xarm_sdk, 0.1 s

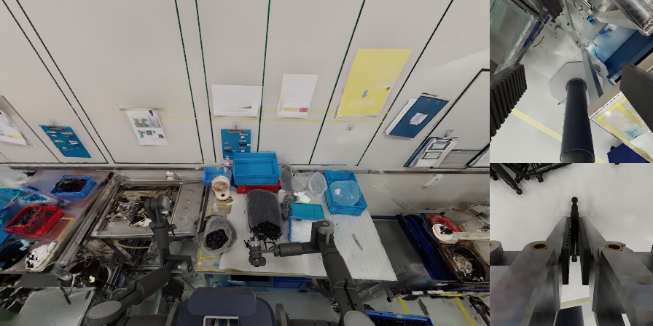R 399 -128 31, 37 -8 -92, -22 -98 0, 7. L 448 411 161, -6 -2 -100, 64 -77 -3, 74. Camera -49 -49 1315, 70 1 -71, 2 -100 1
right.set_servo_cartesian([398.6, -128.5, 31.3, -179.9, -22.5, -12.8])
right.set_gripper_position(77)
left.set_servo_cartesian([448.2, 410.6, 161.4, -178.4, 3.3, 40.1])
left.set_gripper_position(841)

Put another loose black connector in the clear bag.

right.set_servo_cartesian([391.4, -99.0, 60.2, -180.8, -24.4, -6.1])
right.set_gripper_position(0)
left.set_servo_cartesian([448.0, 410.9, 161.3, -178.4, 3.3, 40.1])
